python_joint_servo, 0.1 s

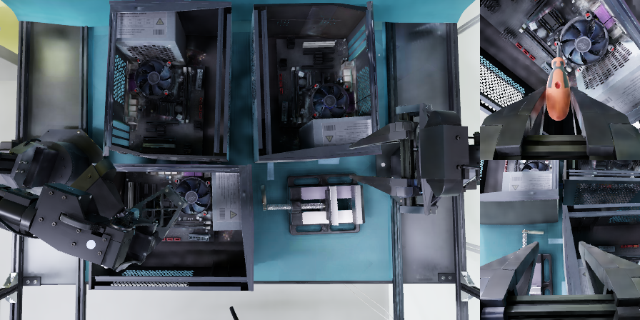R joints 1 -41 25 -1 61 1, -1 -186 357, 0 71 -70, 100 0 -1, 42. L joints -19 -7 6 0 90 -155, -107 161 253, 0 0 -100, 71 -70 0, 22. Camera -19 14 830, 5 -2 -100, -1 -100 2
right.servo_j([0.023, -0.713, 0.432, -0.024, 1.061, 0.025])
right.gripper.move(0.042)
left.servo_j([-0.328, -0.125, 0.103, -0.007, 1.572, -2.701])
left.gripper.move(0.022)

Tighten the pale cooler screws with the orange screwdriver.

left.servo_j([-0.332, -0.130, 0.114, -0.007, 1.561, -2.699])
left.gripper.move(0.000)
